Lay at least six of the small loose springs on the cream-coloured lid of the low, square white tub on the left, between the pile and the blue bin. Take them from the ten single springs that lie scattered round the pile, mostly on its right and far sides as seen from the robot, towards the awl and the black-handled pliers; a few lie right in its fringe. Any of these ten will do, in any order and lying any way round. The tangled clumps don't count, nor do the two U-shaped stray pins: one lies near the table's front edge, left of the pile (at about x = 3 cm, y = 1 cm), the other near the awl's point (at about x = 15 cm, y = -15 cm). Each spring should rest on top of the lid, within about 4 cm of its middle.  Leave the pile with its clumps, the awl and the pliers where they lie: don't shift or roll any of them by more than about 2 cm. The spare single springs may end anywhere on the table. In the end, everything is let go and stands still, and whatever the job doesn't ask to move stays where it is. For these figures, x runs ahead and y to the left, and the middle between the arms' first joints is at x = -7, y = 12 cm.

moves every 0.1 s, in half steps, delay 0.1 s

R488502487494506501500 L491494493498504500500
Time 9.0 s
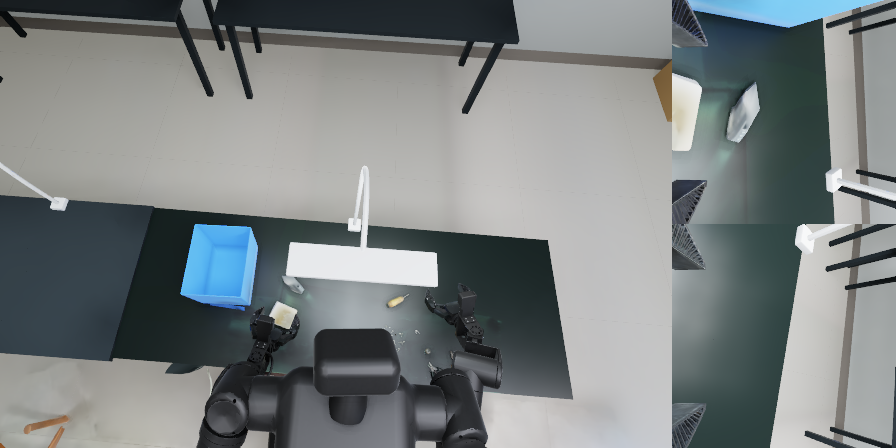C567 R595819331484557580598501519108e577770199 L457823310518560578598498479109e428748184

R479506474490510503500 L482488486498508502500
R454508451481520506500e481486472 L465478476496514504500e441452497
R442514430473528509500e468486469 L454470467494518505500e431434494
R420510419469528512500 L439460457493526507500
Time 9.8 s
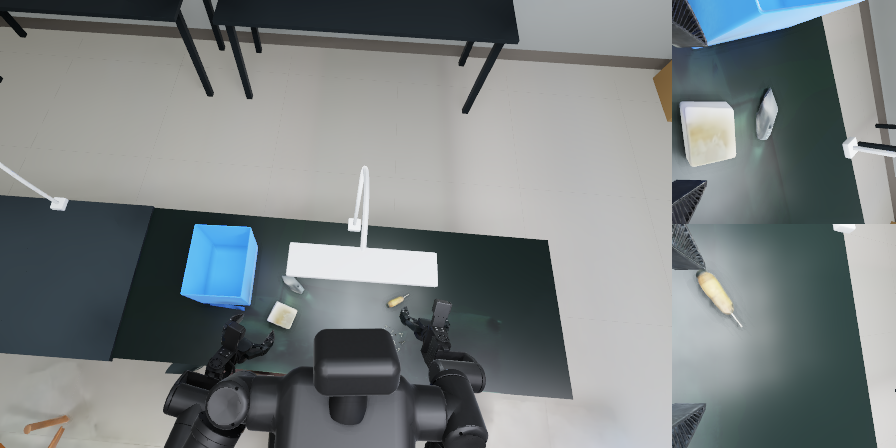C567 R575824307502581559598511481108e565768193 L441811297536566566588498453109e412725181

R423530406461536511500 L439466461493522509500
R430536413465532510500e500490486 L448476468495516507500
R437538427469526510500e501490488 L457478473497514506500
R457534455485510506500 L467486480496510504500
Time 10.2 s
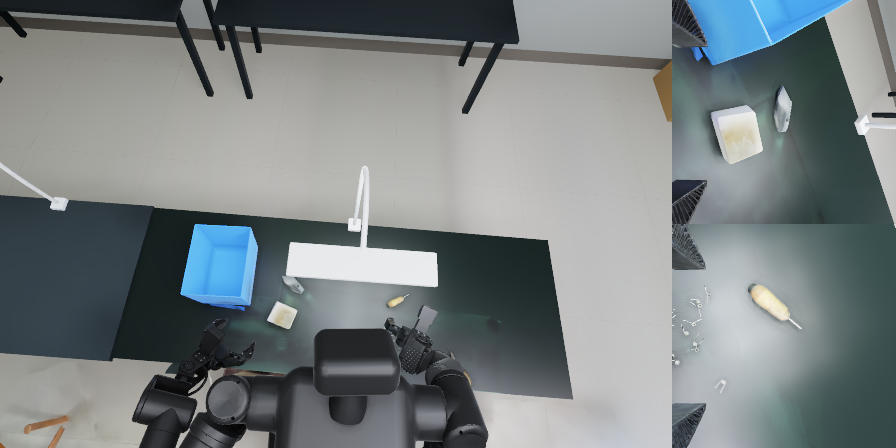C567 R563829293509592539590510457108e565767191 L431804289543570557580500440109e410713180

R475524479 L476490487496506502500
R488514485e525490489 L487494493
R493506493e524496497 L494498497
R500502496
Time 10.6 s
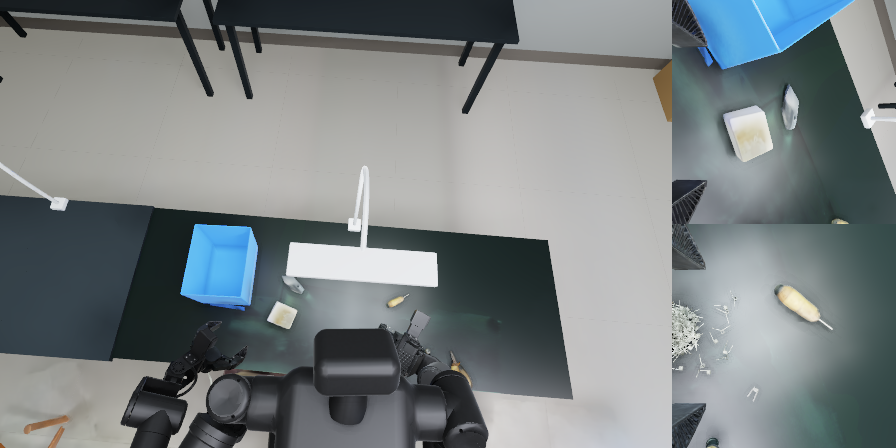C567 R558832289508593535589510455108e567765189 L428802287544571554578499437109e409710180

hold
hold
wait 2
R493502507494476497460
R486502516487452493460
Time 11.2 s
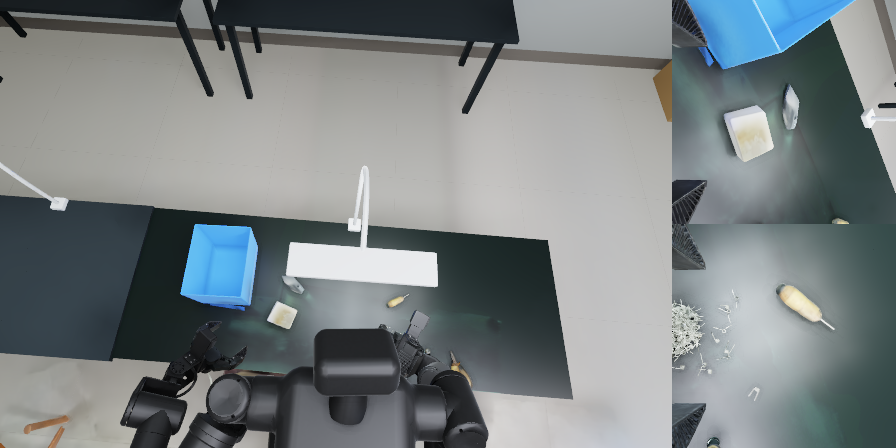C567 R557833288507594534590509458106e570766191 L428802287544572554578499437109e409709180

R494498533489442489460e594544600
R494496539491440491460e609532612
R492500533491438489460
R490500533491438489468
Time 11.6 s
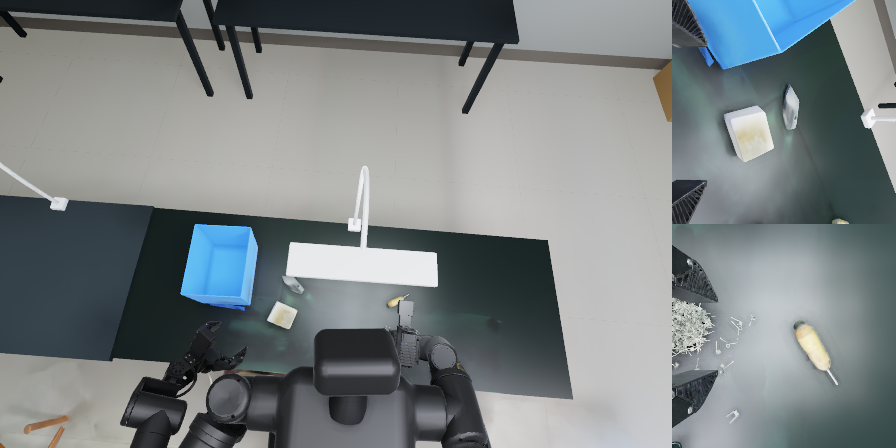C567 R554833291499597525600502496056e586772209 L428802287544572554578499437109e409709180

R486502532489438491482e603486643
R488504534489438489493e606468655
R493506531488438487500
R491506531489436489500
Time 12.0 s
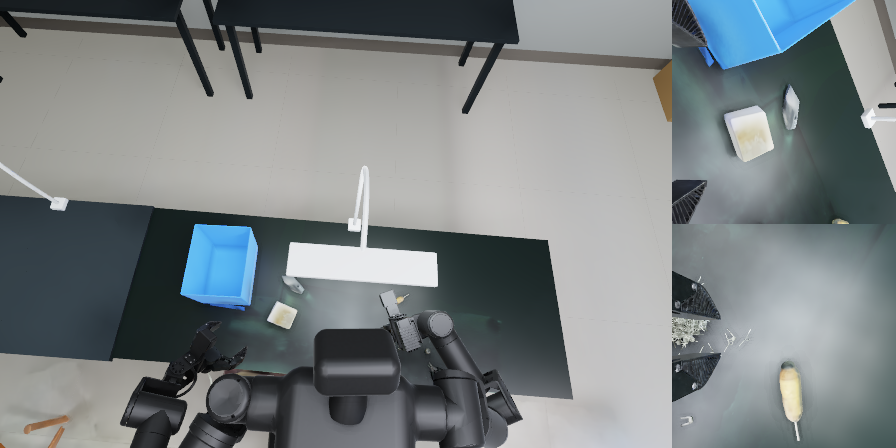C567 R551834295496599515592498539031e603770235 L428802287544572554578500437109e409709180

R490508531489438491500e516464637
R490508533491438489500e525436648
R495510531491440489500
R501510530493442489500
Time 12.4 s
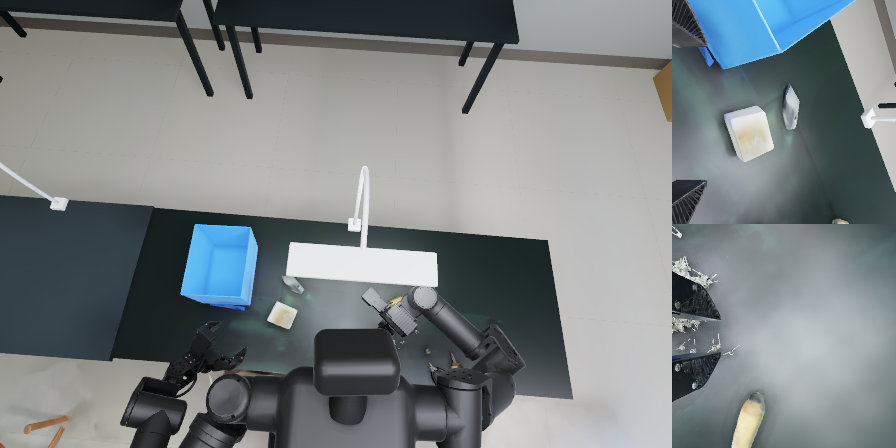C567 R547837298497600501562501578031e607761263 L428802287544572554578500437109e409709180

R505504524497466492500
R506496515502488496500
hold
hold
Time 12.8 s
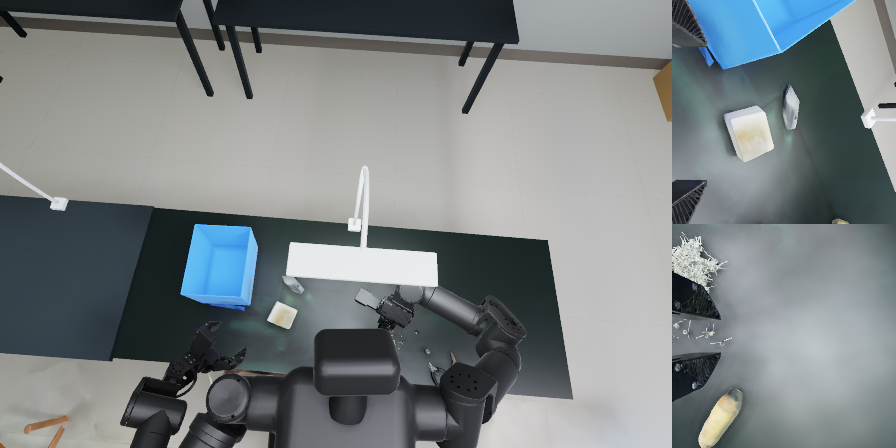C567 R548838301500600500551500586031e608753276 L428802287544572554578500437109e409709180

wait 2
R498504500
R496510500
R494514501
R494516499e504482516
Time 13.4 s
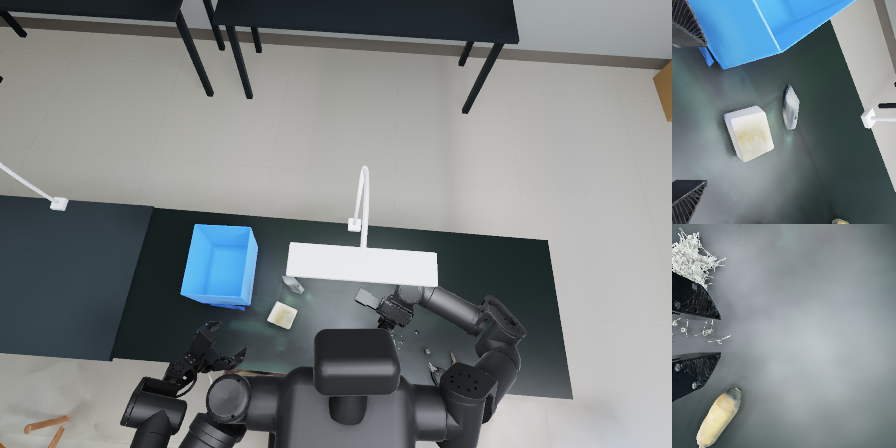C567 R548839301500600500550500586031e608753276 L428802287544572554578500437109e409709180

R494514499e506476521
R503510506
R500512504
R498516500
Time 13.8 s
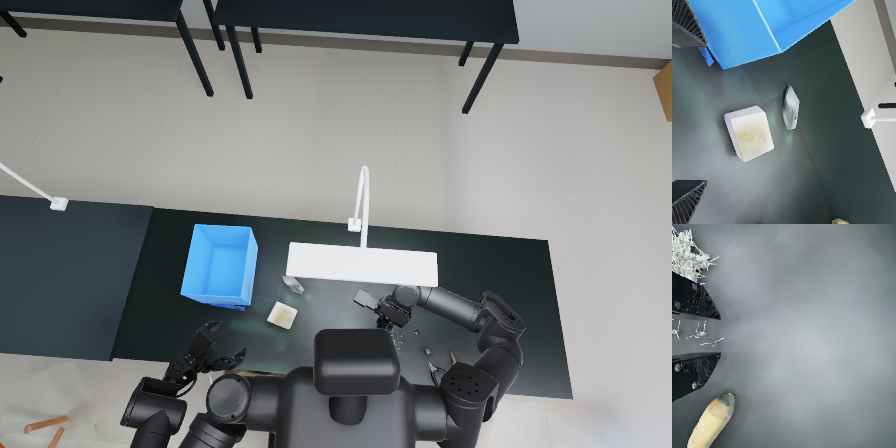C567 R547842302500600500550500587031e608751279 L428802287544572554578500437109e409709180

R496514498e504480518
R498514496e504472522
R506510503
R504510502
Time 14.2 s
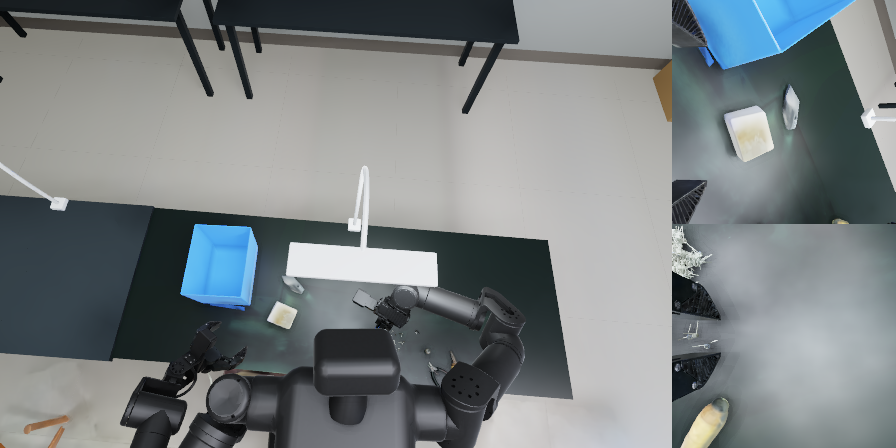C567 R546844301500600500550500586031e608748281 L428802287544572554578500437109e409709180

R502508500
R502508498e504482514
R502510498e504478516
R508506501
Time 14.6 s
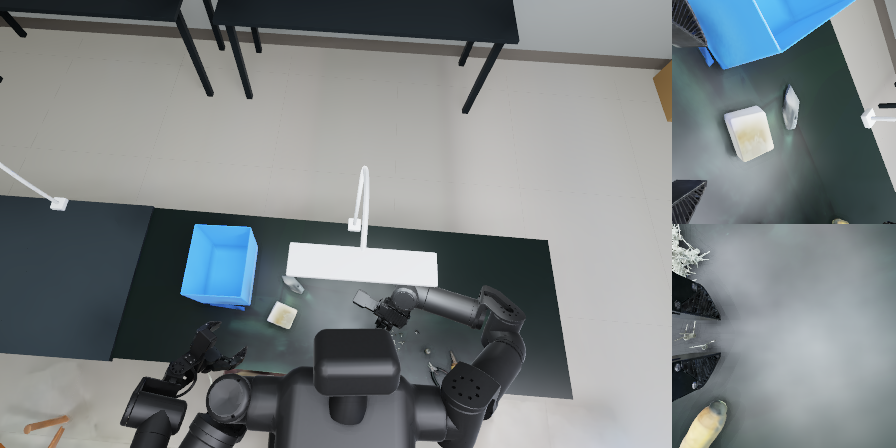C567 R547846301500600500550500586031e608747282 L428802287544572554578500437109e409709180

R506506501
R504508500
R502508498
R502510496e501490508
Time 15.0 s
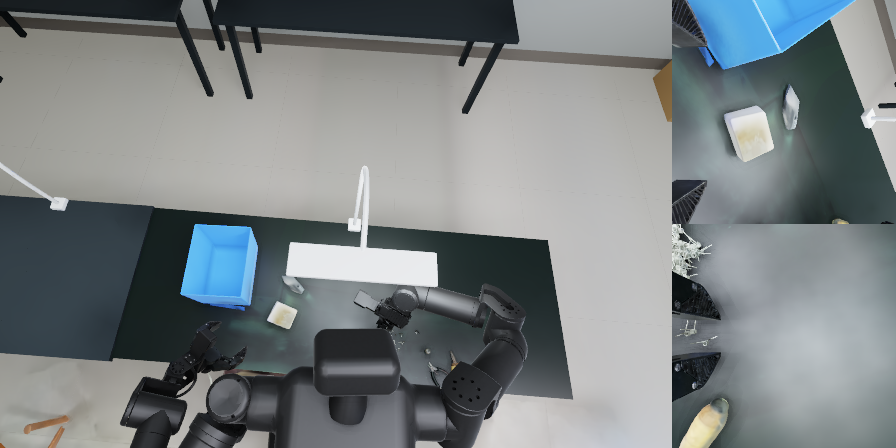C567 R548847301500600500550500587031e609745283 L428802287544572554578500437109e409709180

R502510496e501488510
R500500500
hold
R500500500
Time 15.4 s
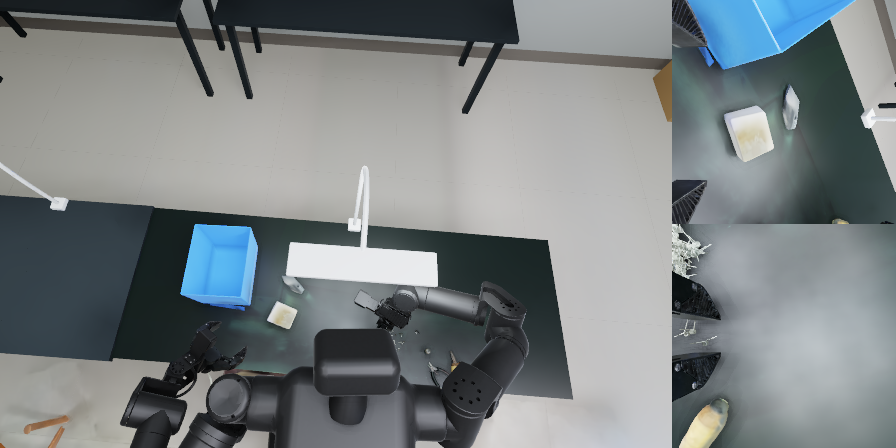C567 R548847301500600500550500586031e609743284 L428802287544572554578500437109e409709180

hold
hold
R500500500500500500469
R500500500500500500469
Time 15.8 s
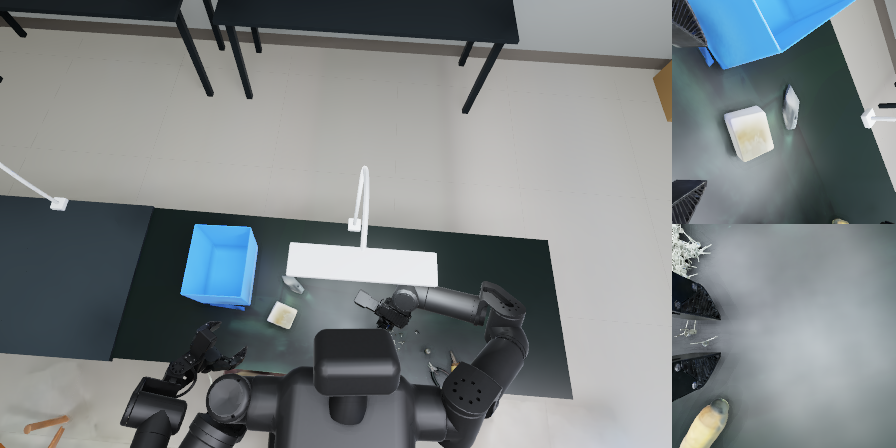C567 R548847301500600500550500586027e609743284 L428802287544572554578500437109e409709180

R500500496500500500478
R500498502
R500496500500500500495
R500498500500500502495
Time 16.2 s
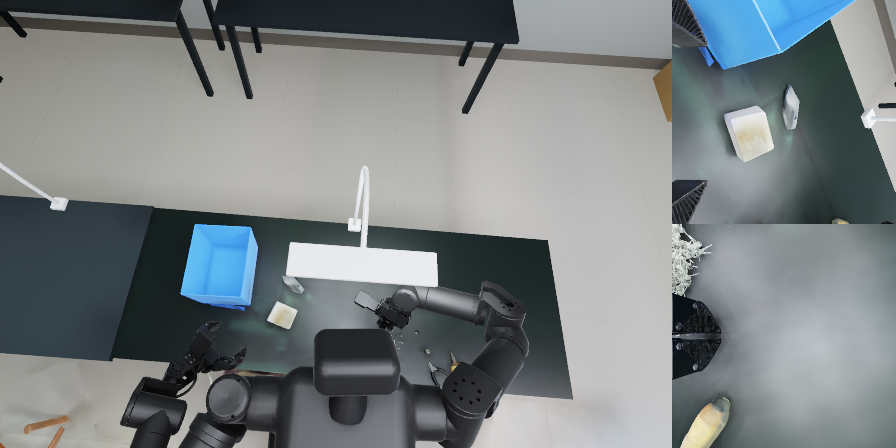C567 R548847301500600500550500586005e609743284 L428802287544572554578500437109e409709180

R500486502
R500472500
R498456504
R499448506
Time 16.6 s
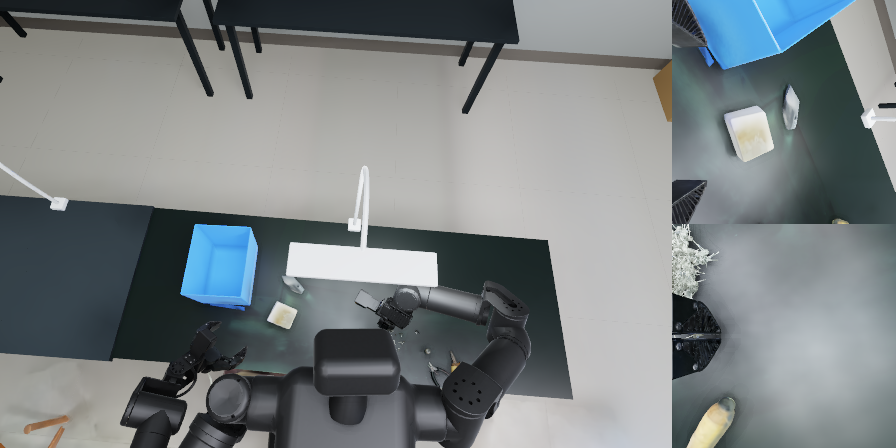C567 R548843300500600500550500586005e610742284 L428802287544572554578500437109e409709180

R499466506
R501488506e501486508
Re499490506
hold
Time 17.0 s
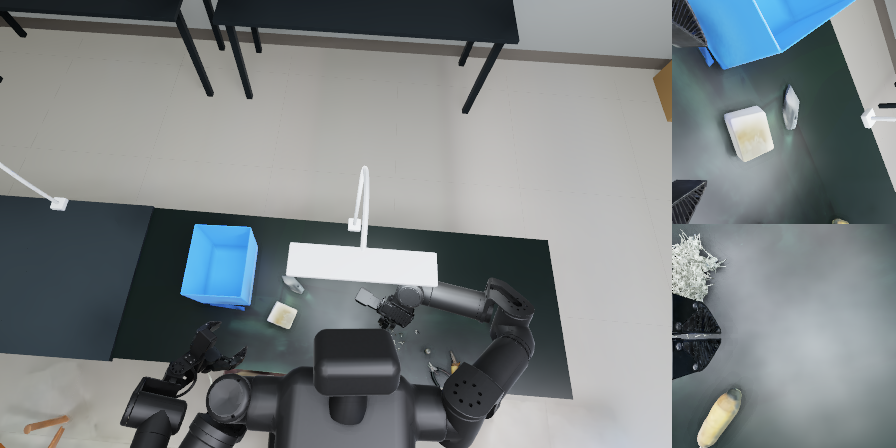C567 R548838301500600501550500586005e611739285 L428802287544572554578500437109e409709180

hold
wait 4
R484488500
R470476501
R435468509499494510495
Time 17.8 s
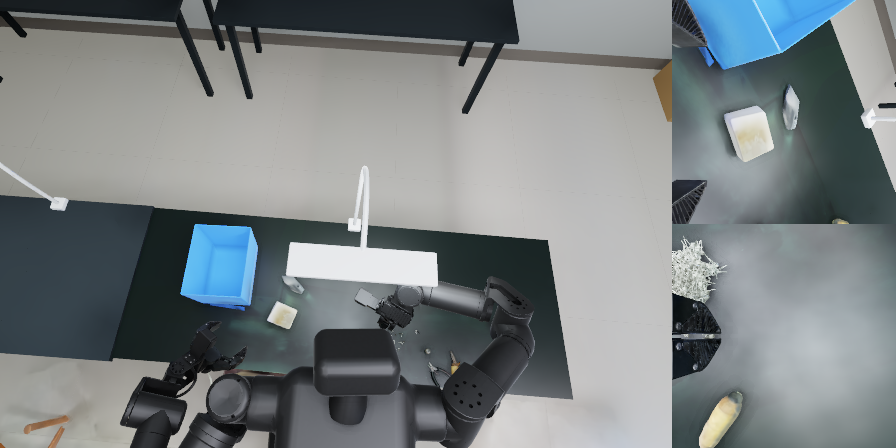C567 R546836300500600499551501586005e610738286 L428802287544572554578500437109e409709180

R411464514498490518495
R389466515499488522495
R379472512499488524495
R370480511497488527495
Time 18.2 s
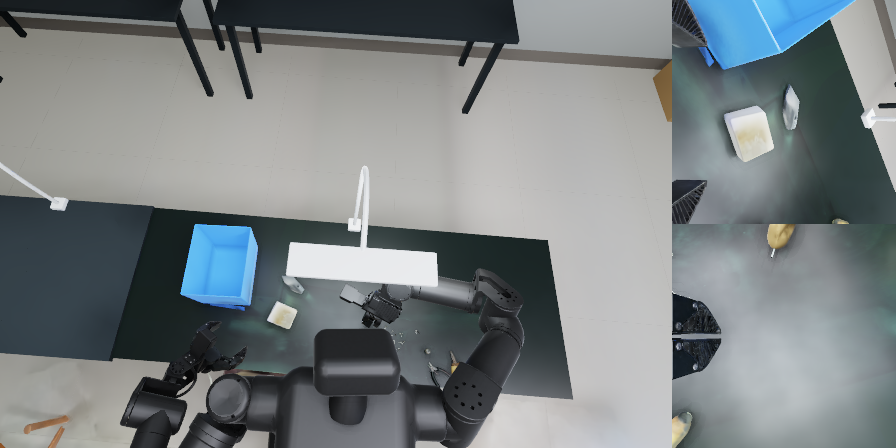C567 R527830302487599497544509589005e603739292 L428802287544572554578500437109e409709180

R370486511495490527495e441510531
R370490507495490525495
R374490508497488525495
R372488507497488525495
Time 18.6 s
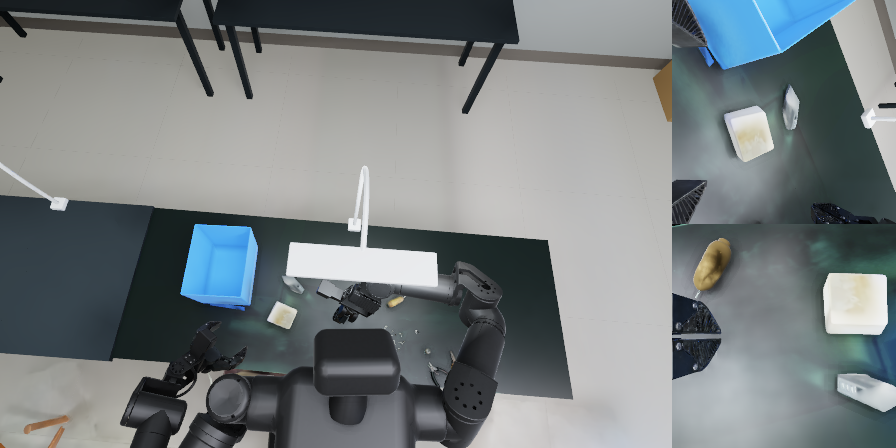C567 R501827303469595491534520592005e592741297 L428802287544572554578500437109e409709180

R374490506497488525495
R372494507497488525495
R374498504495490525495e428530502
R381510502495490523495e429534494
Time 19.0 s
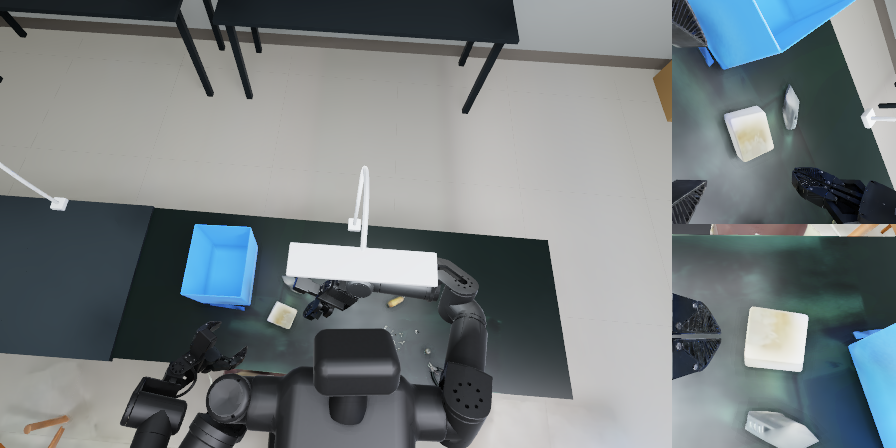C567 R475825305453587486522527594005e579744300 L428802287544572554578500437109e409709180

R387518499495490523495
R411530498498494514495
R435538497499498506495
R459536495
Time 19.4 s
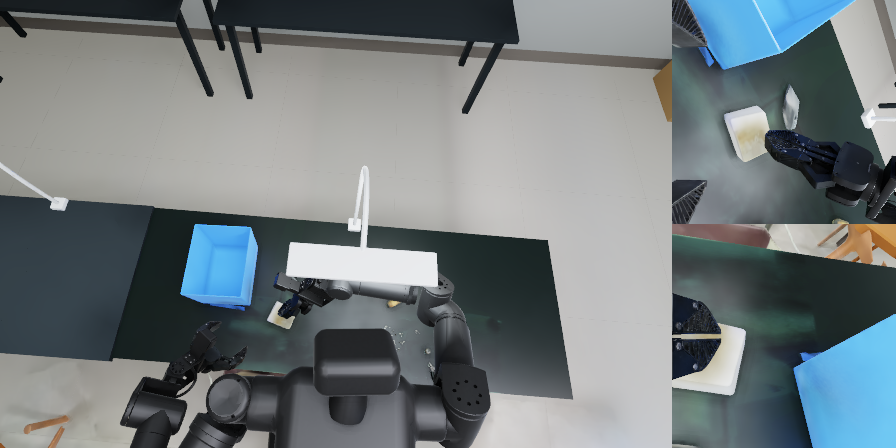C567 R455829306443580481513532594005e566749299 L428802287544572554578500437109e409709180

R473530495
R490518497
R496506498
hold
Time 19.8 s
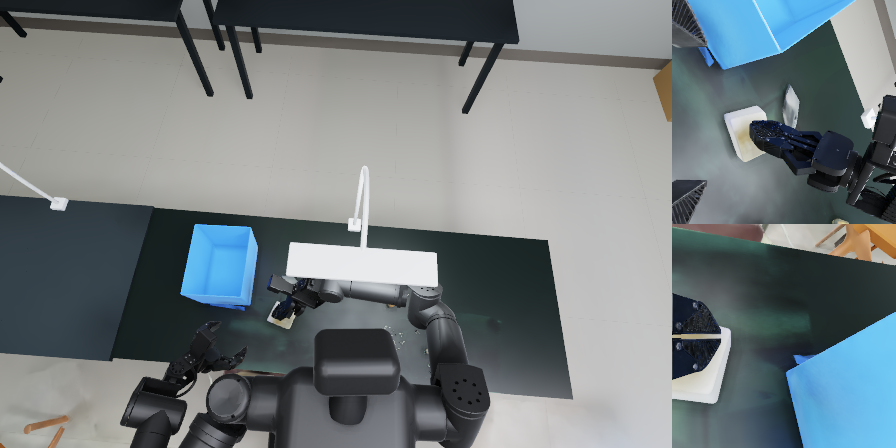C567 R450833305442579480513532594005e561751298 L428802287544572554578500437109e409709180

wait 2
R500502500500498498514
R500502500500498500510
R500500502502500500507
hold
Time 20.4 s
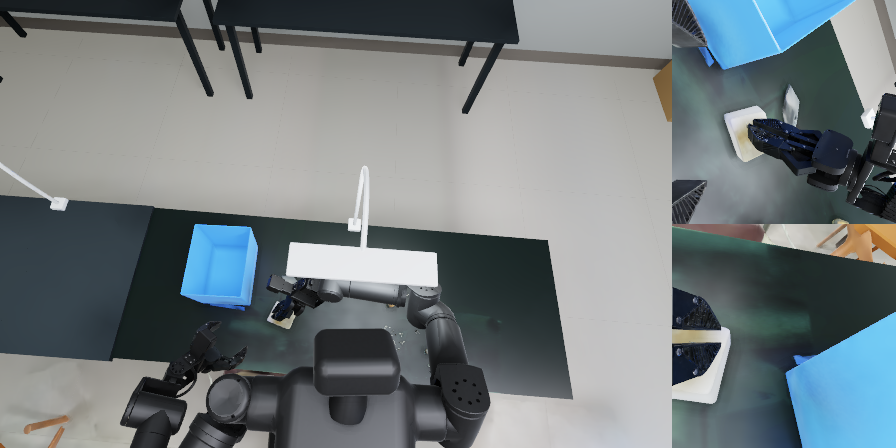C567 R450833305443579480512532594013e560751298 L428802287544572554578500437109e409709180

hold
hold
hold
R512486501
R524472501
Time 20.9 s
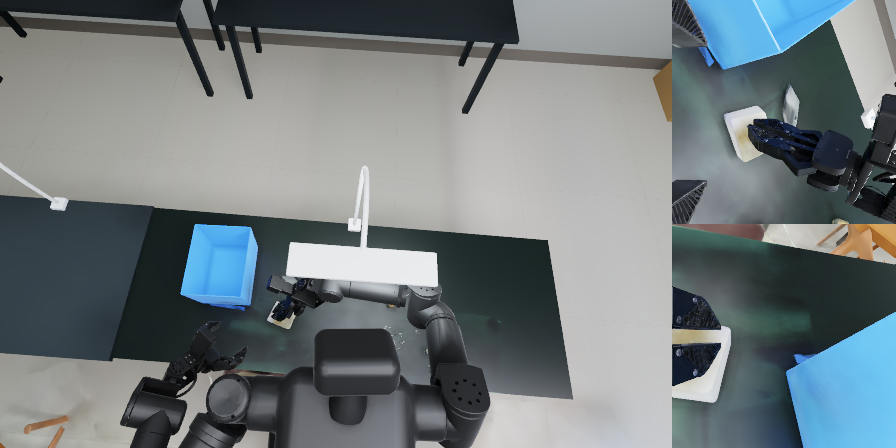C567 R450833305443580480512532594013e561750298 L428802287544572554578500437109e409709180

R559462505501506492500
R589458504502512484500
R613470501504516479500
R622484496503518477500
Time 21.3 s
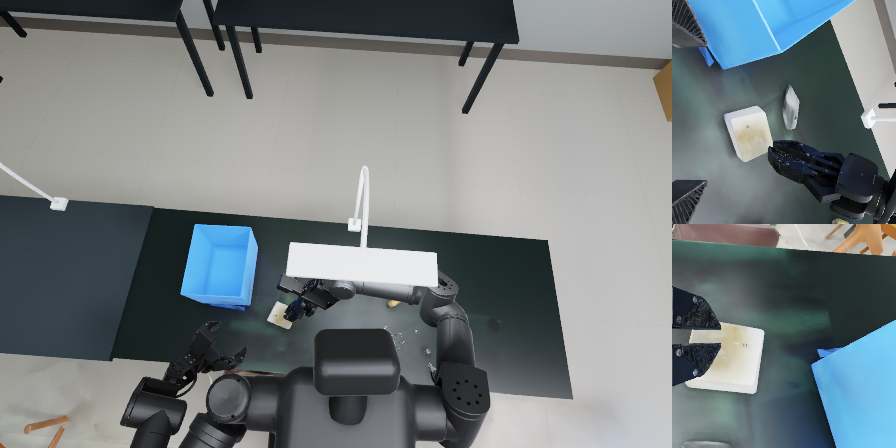C567 R464827304449584483520531593013e571749299 L428802287544572554578500437109e409709180

R627500487503520475500e571520468
R627506487503520473500e566518464
R625510484501518476500
R627512487501518476500
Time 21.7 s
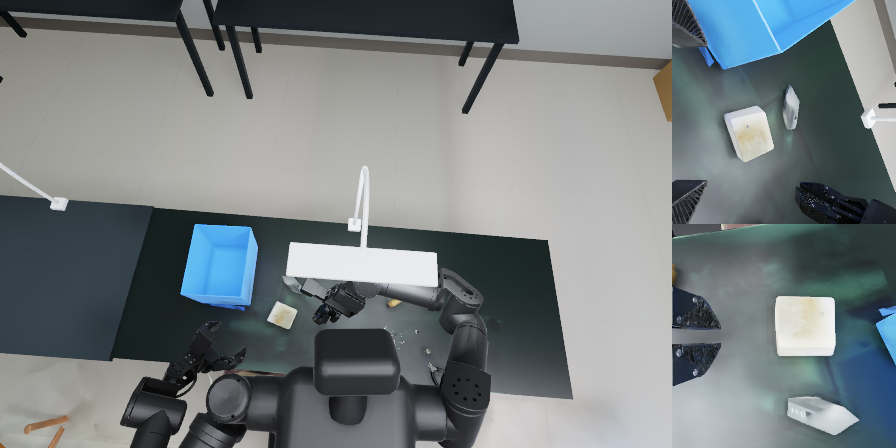C567 R490826302463593492538523590013e586751294 L428802287544572554578500437109e409709180

R629514485501520474500
R631514485503520473500
R631518485503518473500
R631520485501518474500
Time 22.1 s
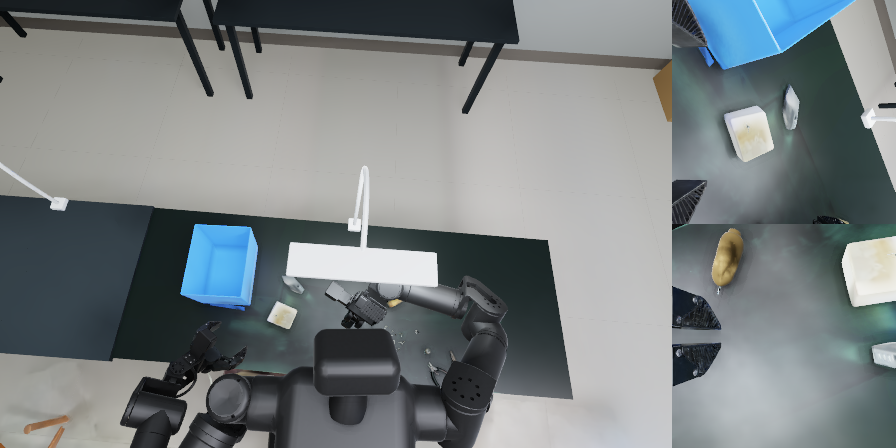C567 R520829299483598498555511583013e601748287 L428802287544572554578500437109e409709180

R623524486501518474500
R617528487501518476500
R593530487500512484500
R577530489501508490500
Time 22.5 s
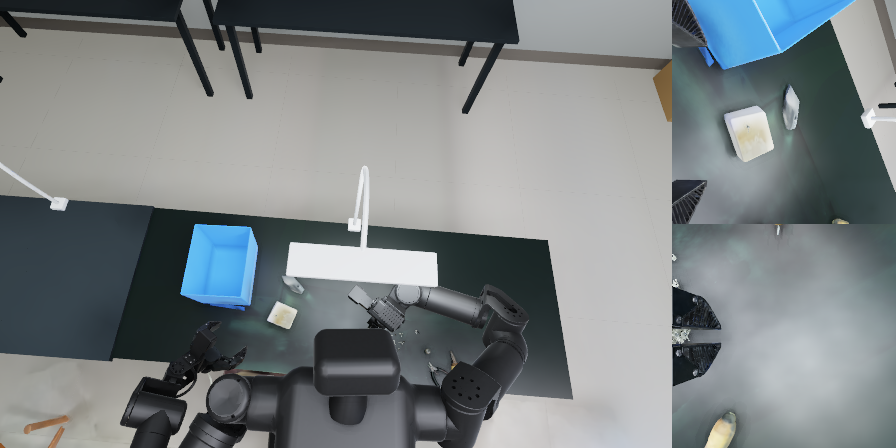C567 R540834298497600500565502576013e610746281 L428802287544572554578500437109e409709180

R551524492
R536518494
R516508496
R506502497
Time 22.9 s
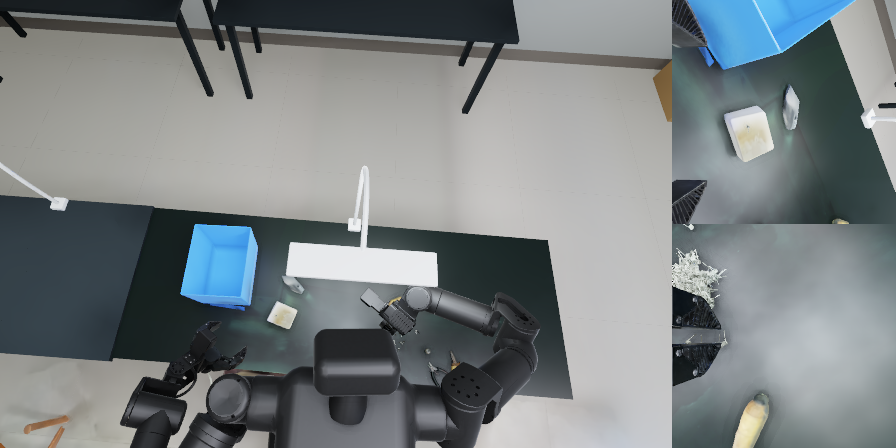C567 R550838296500600500567500575013e615745276 L428802287544572554578500437109e409709180

hold
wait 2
R500506502500502500500
R502512500500504500500
R502514500500506500500
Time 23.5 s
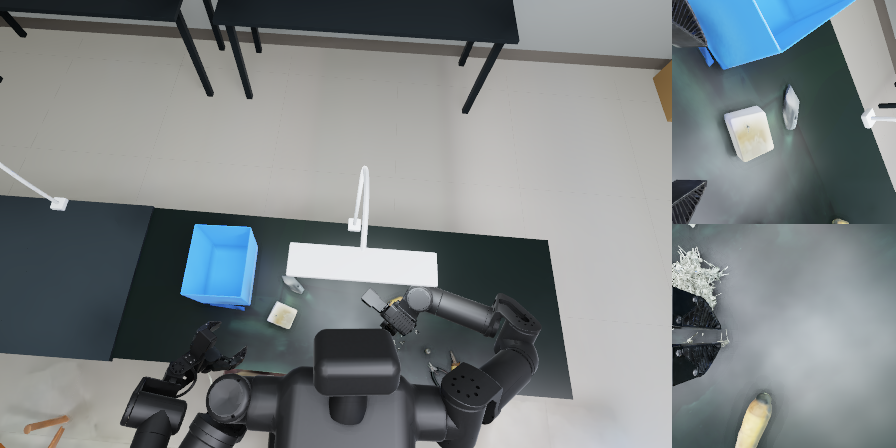C567 R550839296500600500567500574013e615745276 L428802287544572554578500437109e409709180

R502510498
R502510500500506500500
R502514500500508500500
R504514500500508500500
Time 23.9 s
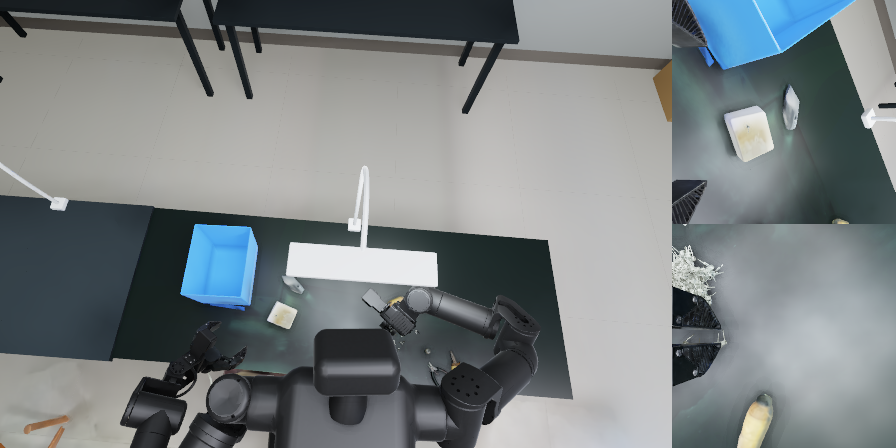C567 R550841296500600500570500571013e615746275 L428802287544572554578500437109e409709180

R504514500
R502516500
R502510500
R500508498
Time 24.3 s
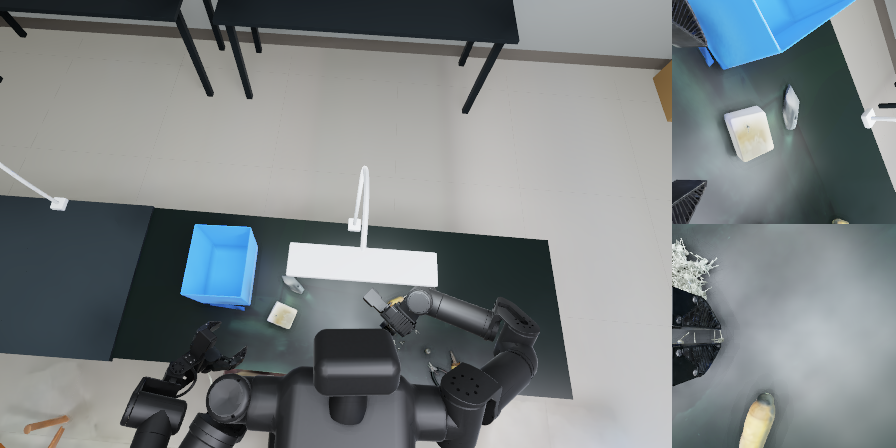C567 R551844296500600501572500570013e615746274 L428802287544572554578500437109e409709180

R500510500
R500508498
R498504498
hold
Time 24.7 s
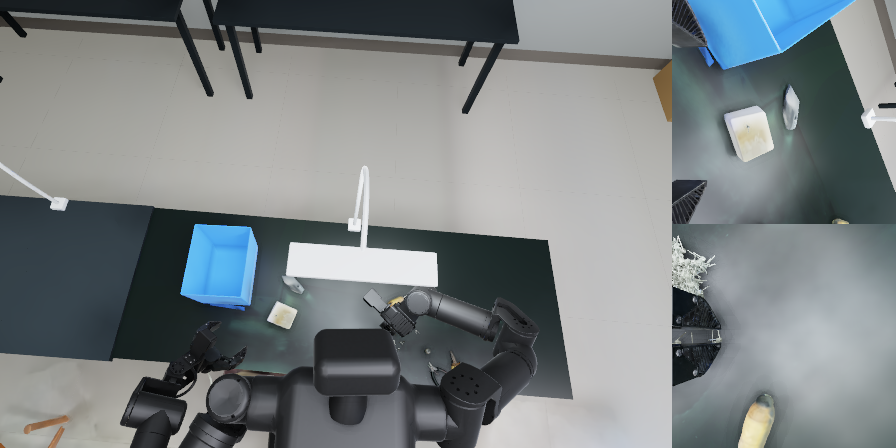C567 R551845296500600501572500570013e615747274 L428802287544572554578500437109e409709180

hold
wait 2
R500500500498500500486
R500500500500500500486
R500500500500498500492
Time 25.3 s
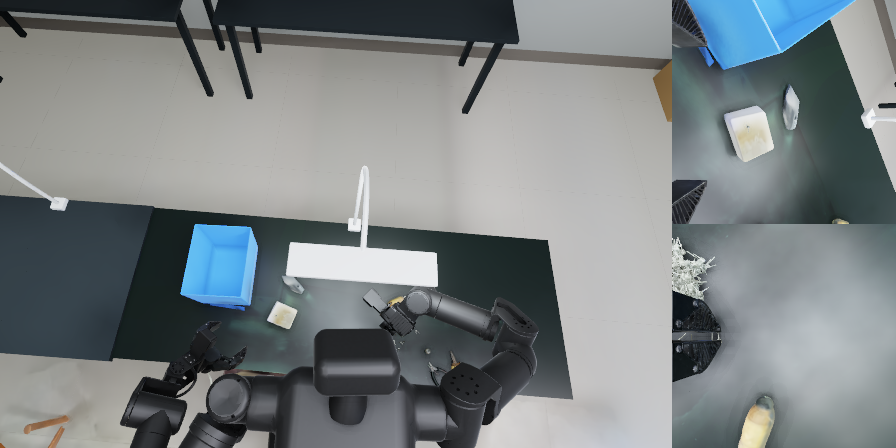C567 R551845296500600500572500570001e615747274 L428802287544572554578500437109e409709180

hold
hold
hold
R500486500
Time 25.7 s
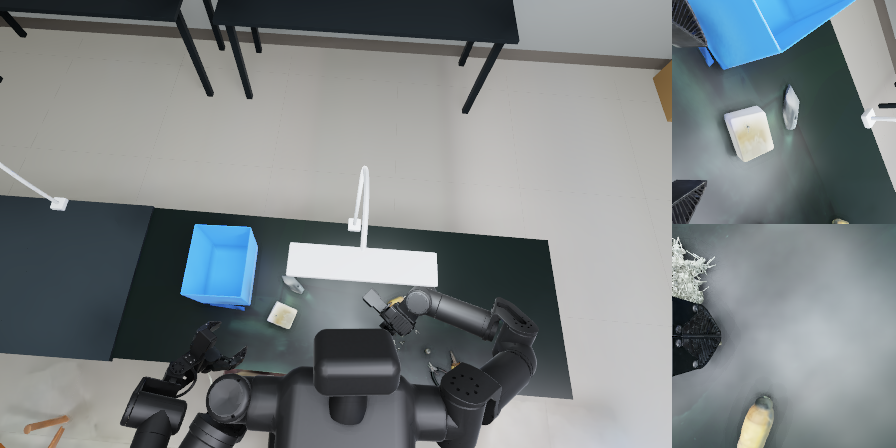C567 R551845296500600500571500570001e615747274 L428802287544572554578500437109e409709180

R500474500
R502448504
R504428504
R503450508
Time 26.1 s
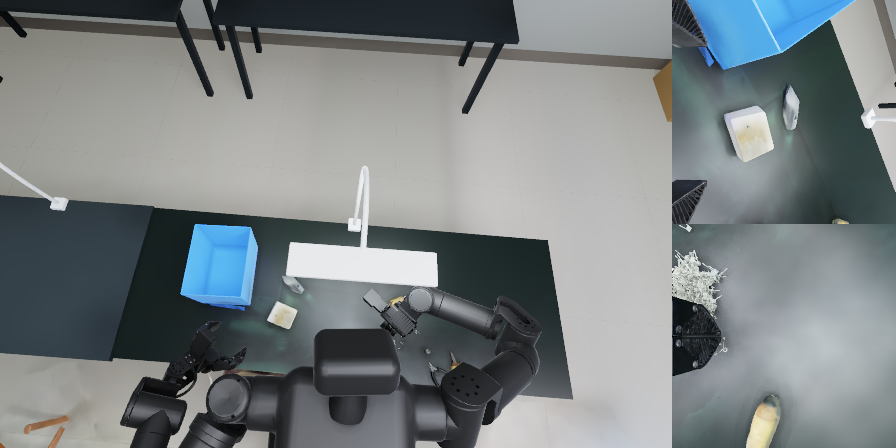C567 R551838295500600499571501570000e616745274 L428802287544572554578500437109e409709180

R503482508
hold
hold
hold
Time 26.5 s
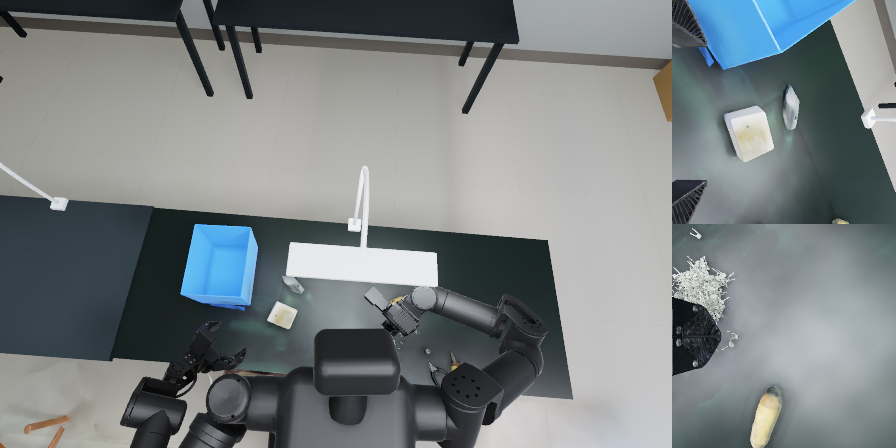C567 R551834295500600500571501570000e618743275 L428802287544572554578500437109e409709180

hold
R498510502500510500515
R494522505500518500515
R494526501500520498513
R492524499500516498505
R493514495498508500500
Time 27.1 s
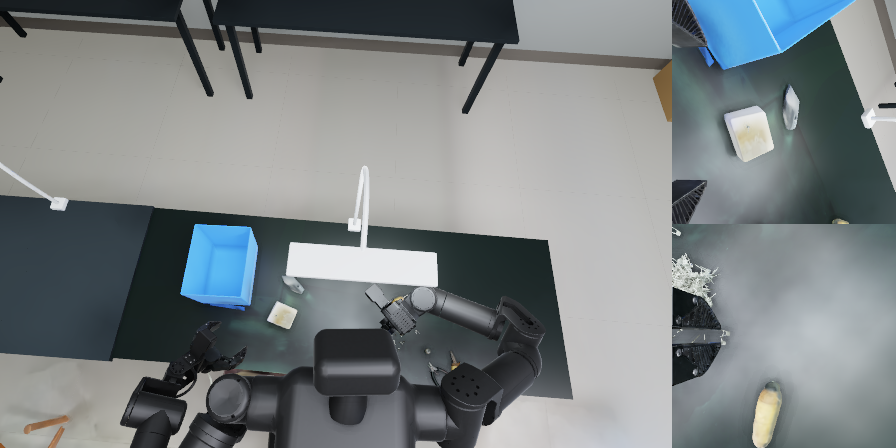C567 R550838297500600500579499561014e617744274 L428802287544572554578500437109e409709180

R499506494
hold
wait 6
R498506500
R498512500
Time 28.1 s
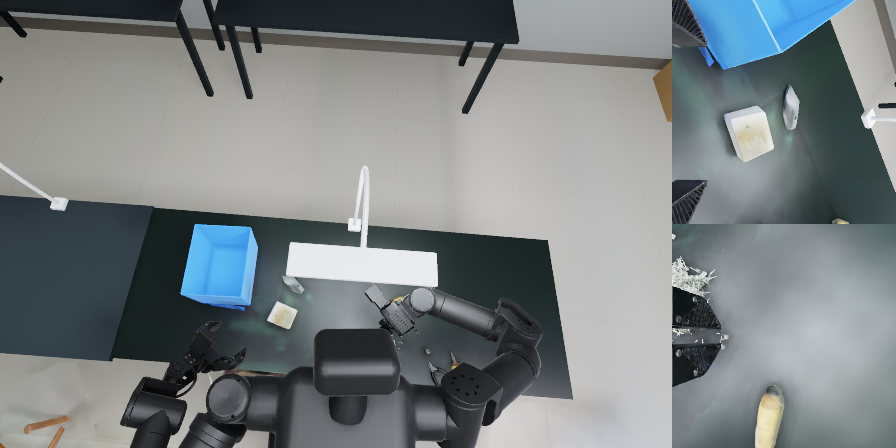C567 R550839296500600500580500560014e617745273 L428802287544572554578500437109e409709180

R498516498
R498514498
R498514498
R498516498
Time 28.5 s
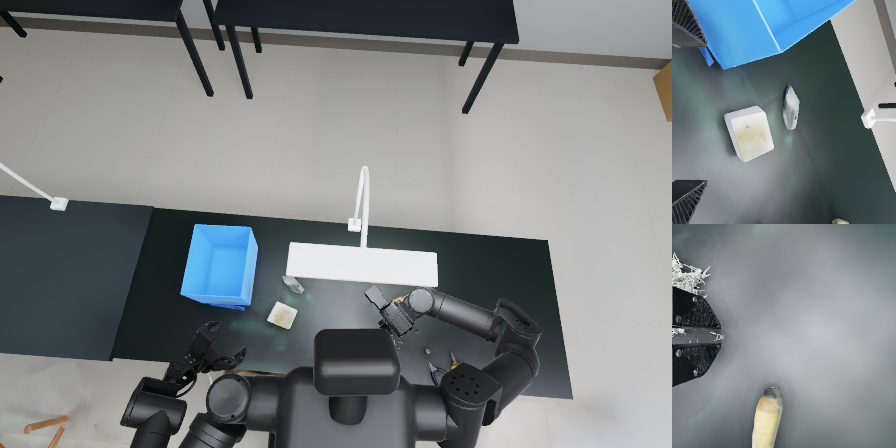C567 R550841296500600500580500560014e616746273 L428802287544572554578500437109e409709180

R498514496
R498514496
R498516498
R500510498
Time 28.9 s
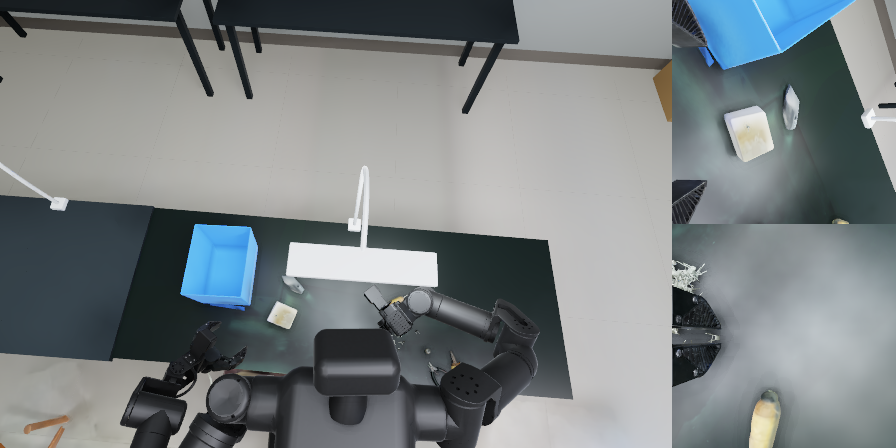C567 R550844296500600500580500560014e615747273 L428802287544572554578500437109e409709180

R500508498
R500508498
R498506498
R498504498
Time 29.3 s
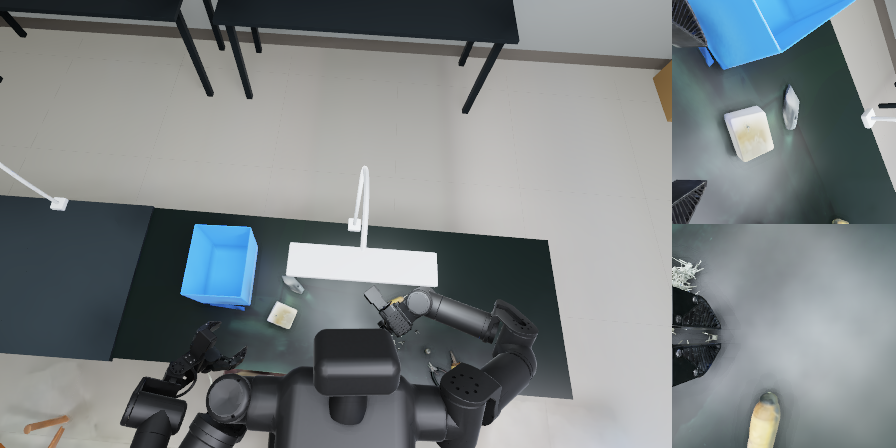C567 R550845296500600500580500560014e615748273 L428802287544572554578500437109e409709180

hold
hold
hold
R500500500500500500486
R500500500500500500486
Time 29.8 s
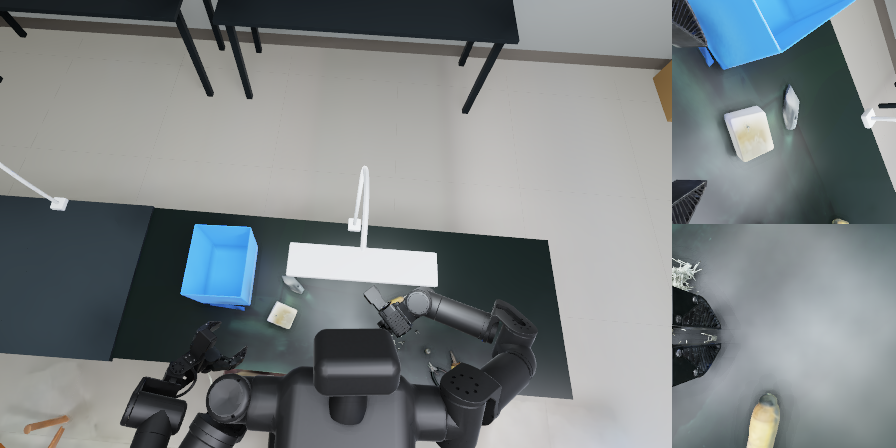C567 R550846296500600500580500560011e615748273 L428802287544572554578500437109e409709180

R500500498500500500491
hold
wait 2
R500486500
R500474500
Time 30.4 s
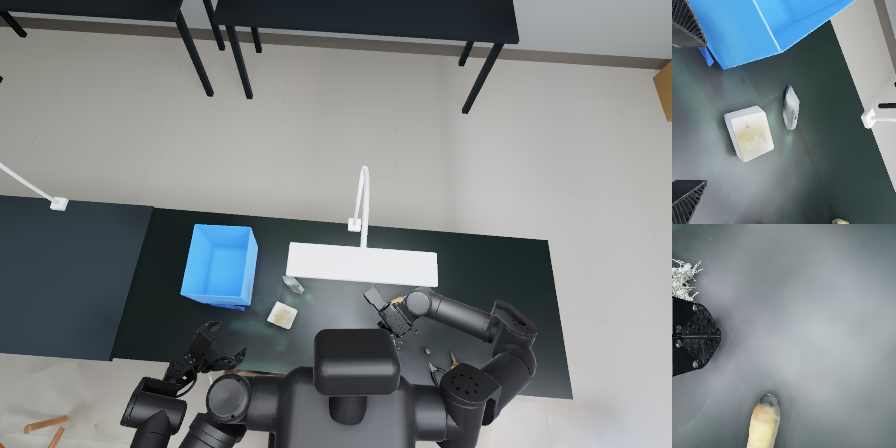C567 R549845296500600500580500560001e615748273 L428802287544572554578500437109e409709180

R502448504
R506428503
R505450507
R503482510
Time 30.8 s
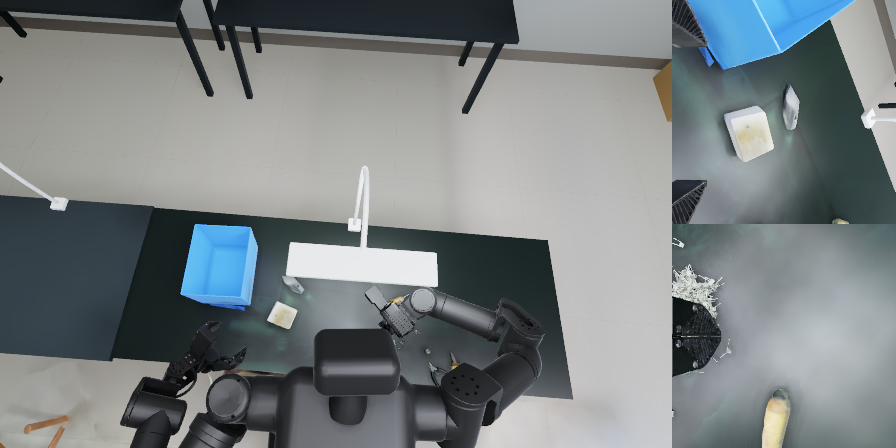C567 R550835295500600499580500560001e617744273 L428802287544572554578500437109e409709180

R502498504
R502498504
R502498504
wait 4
R486490502
R470478503
R432470506499490510499
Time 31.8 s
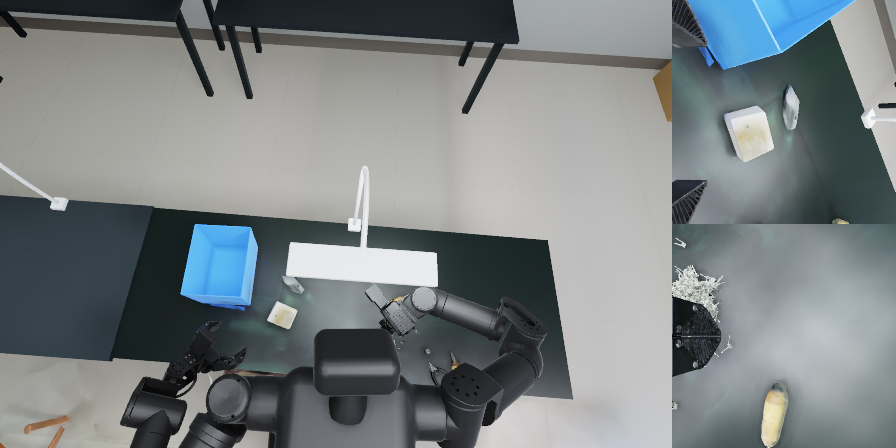C567 R549833295501600500580499560001e617744274 L428802287544572554578500437109e409709180

R407466511500480518499
R385470515501474522499
R376478520501474524499
R370488521501474524499
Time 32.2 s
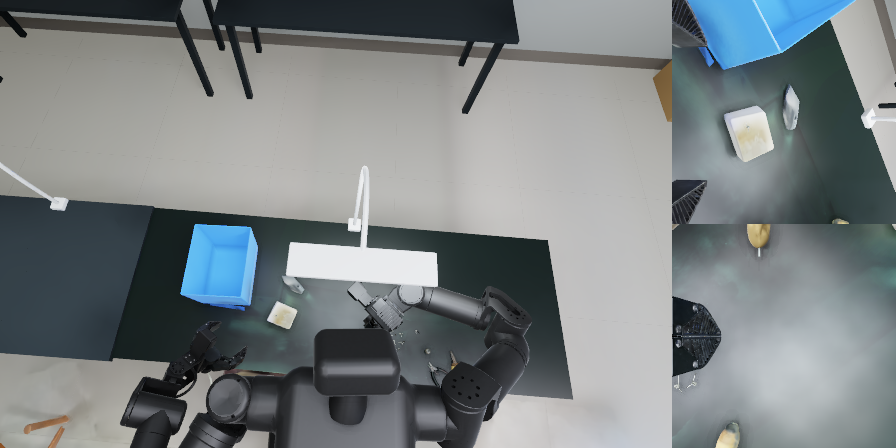C567 R530827297489599499570509570001e609746282 L428802287544572554578500437109e409709180

R372492523501474524499
R370492521501472524499
R372492521501472524499
R369492519499474524499
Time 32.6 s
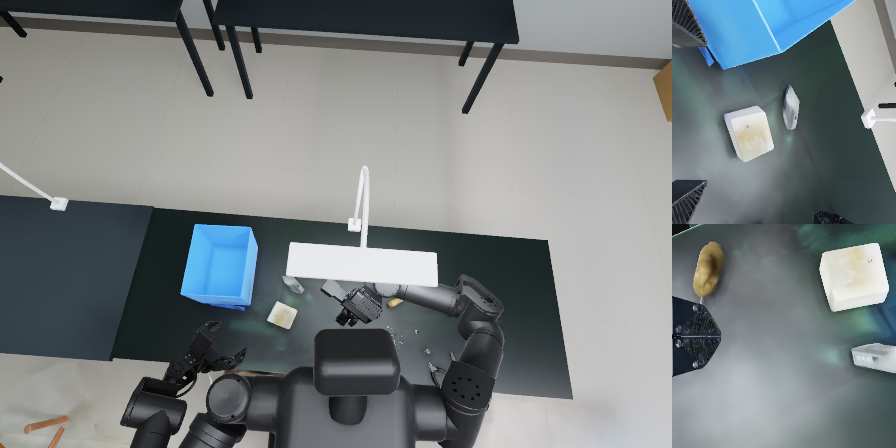C567 R504826302472596496553519583001e593750290 L428802287544572554578500437109e409709180

R371492519499474522499
R371494519501474522499
R371498517501472522499
R381510512501474522499e427480529
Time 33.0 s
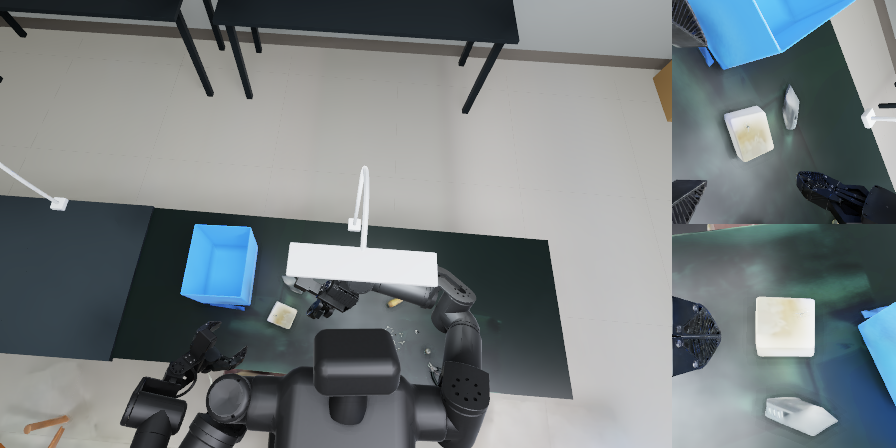C567 R475825306456589488529527592001e575751297 L428802287544572554578500437109e409709180

R390520511500476520499
R418534505501484510499
R436540503500492504499
R459534497
